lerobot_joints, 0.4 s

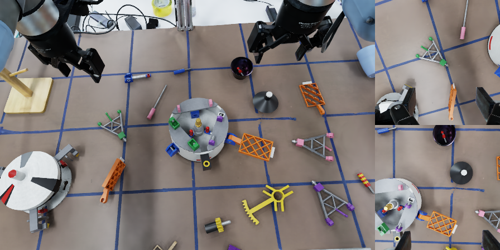R joints 94 -87 83 -91 -90 1, 525 -204 366, 5 2 -100, 3 -100 -2, 87. L joints -90 -92 -88 -86 90 17, 530 248 340, 6 0 -100, -27 -96 -2, 76. Camera 171 -8 803, 42 2 -91, -4 -100 -4
{"right_j1.pos": 93.5, "right_j2.pos": -87.2, "right_j3.pos": 82.8, "right_j4.pos": -90.7, "right_j5.pos": -89.5, "right_j6.pos": 1.4, "right_grip.pos": 100, "left_j1.pos": -89.6, "left_j2.pos": -92.4, "left_j3.pos": -87.8, "left_j4.pos": -85.6, "left_j5.pos": 90.0, "left_j6.pos": 17.4, "left_grip.pos": 87}

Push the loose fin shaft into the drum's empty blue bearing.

{"right_j1.pos": 93.5, "right_j2.pos": -87.2, "right_j3.pos": 82.8, "right_j4.pos": -90.7, "right_j5.pos": -89.5, "right_j6.pos": 1.4, "right_grip.pos": 100, "left_j1.pos": -88.2, "left_j2.pos": -109.8, "left_j3.pos": -81.4, "left_j4.pos": -75.2, "left_j5.pos": 86.4, "left_j6.pos": 54.7, "left_grip.pos": 48}
